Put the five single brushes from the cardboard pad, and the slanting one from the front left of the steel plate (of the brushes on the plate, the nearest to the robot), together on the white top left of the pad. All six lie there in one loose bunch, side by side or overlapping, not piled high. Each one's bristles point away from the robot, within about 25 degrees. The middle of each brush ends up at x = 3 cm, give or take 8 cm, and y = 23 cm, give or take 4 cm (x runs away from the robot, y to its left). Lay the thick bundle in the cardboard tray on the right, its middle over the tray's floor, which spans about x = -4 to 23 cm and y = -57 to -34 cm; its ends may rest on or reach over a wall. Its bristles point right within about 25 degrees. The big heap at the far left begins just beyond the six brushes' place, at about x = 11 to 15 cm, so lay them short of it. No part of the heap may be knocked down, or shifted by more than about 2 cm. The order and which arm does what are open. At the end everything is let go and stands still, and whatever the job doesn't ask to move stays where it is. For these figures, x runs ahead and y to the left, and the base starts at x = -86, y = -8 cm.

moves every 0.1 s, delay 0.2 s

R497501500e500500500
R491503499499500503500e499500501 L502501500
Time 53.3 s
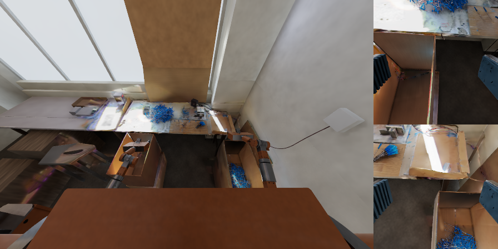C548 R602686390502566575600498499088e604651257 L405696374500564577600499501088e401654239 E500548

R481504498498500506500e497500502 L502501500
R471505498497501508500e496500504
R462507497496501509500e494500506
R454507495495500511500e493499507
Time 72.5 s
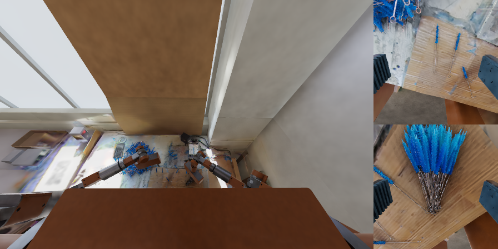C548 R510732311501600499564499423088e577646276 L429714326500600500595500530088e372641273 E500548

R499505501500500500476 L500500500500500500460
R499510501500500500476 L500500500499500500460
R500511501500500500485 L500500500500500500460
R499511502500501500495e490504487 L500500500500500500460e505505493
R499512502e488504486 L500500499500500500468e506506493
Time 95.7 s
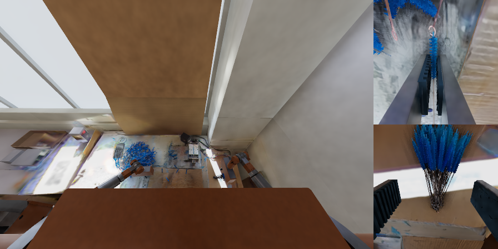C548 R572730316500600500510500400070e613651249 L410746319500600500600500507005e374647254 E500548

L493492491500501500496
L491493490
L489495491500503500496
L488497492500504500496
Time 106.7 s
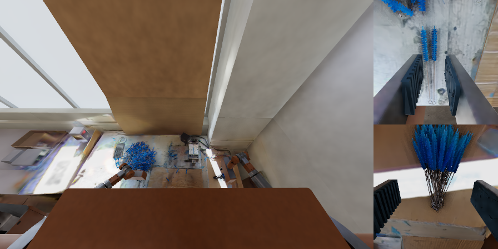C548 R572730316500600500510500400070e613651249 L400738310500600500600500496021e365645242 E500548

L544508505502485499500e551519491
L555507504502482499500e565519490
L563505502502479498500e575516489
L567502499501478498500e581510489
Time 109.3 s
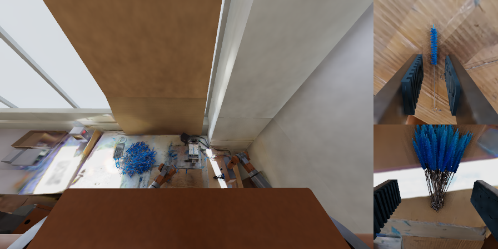C548 R572730316500600500510500400070e613651249 L458742310500600500577500564021e435651237 E500548

L498504502
L498503501
L499503501
L500503500
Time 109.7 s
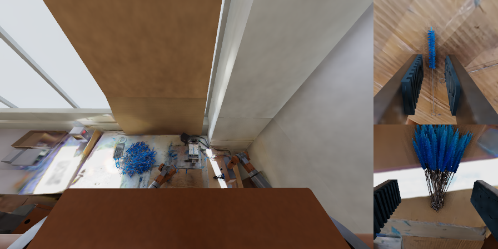C548 R572730316500600500510500400070e613651249 L458743310500600500577500564021e435651237 E500548

L500504500
L500504500e495501503
L500504500e494502503
L499503500
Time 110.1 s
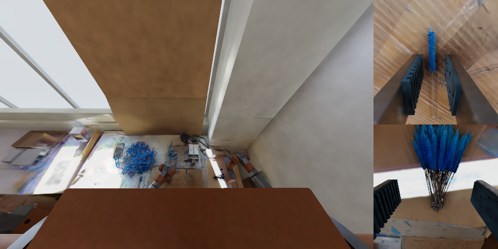C548 R572730316500600500510500400070e613651249 L457745310500600500577500564021e434651238 E500548

L500503500
L500504500
L499503501
hold
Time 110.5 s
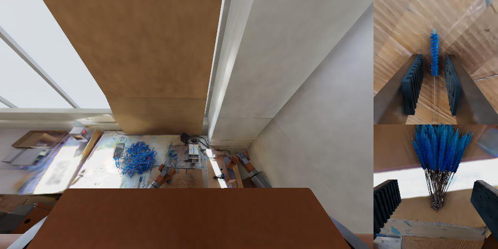C548 R572730316500600500510500400070e613651249 L457746310500600500576501565021e433651238 E500548

hold
hold
hold
L500500500500499500479
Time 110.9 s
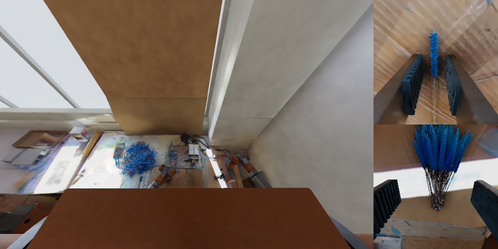C548 R572730316500600500510500400070e613651249 L457746310500600499577501564021e433651239 E500548

L500500500500499500479
L500500500500500500488
L500500500500500500495
L500500500500500500495
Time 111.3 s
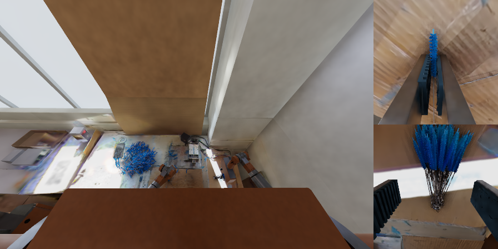C548 R572730316500600500510500400070e613651249 L458746311500600500576500565005e433651239 E500548

L500500500500500500495
L500495500
L500490500
L501487500
L501487500
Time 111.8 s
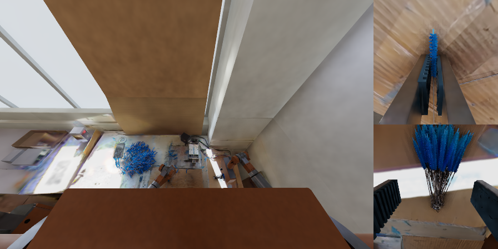C548 R572730316500600500510500400070e613651249 L457745310500600500576500565005e433651239 E500548

L500488500
L500488500
L501493500
L501498501
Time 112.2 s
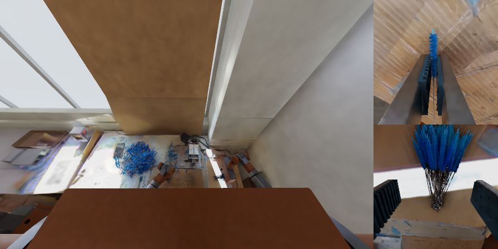C548 R572730316500600500510500400070e613651249 L457740311500600500576500565005e433651238 E500548

hold
hold
L495501499500501500495e496501500
L482504498500506500495e485504499
L465507499499512500495e470507499
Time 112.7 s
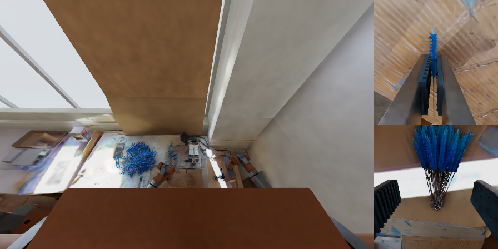C548 R572730316500600500510500400070e613651249 L457739311500600500576500565005e432651237 E500548

L449508498499516501495e456508498
L438506499500519501495e446507497
L433502499501522501495e440504496
L431498501501524501495e437500497
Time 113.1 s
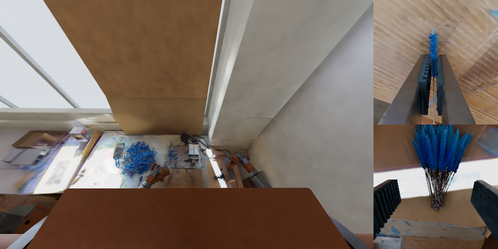C548 R572730316500600500510500400070e613651249 L442741310500600499588500548005e419654237 E500548

L435494500500524500495e438496499
L441490502500522501495e443493500
L450489502501519501495e451491501
L463490501501515500496e463492500
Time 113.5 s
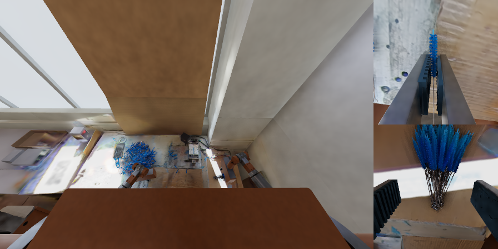C548 R572730316500600500510500400070e613651249 L415740310500600499599500515005e395654236 E500548

L477493500500509500495e478494500
L491497501500503500495e492498501
hold
hold
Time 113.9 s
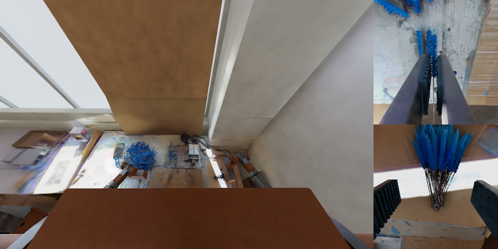C548 R572730316500600500510500400070e613651249 L402737310499600500600501496005e381651236 E500548

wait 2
L500505500
L500510500
L500507499
L500507500
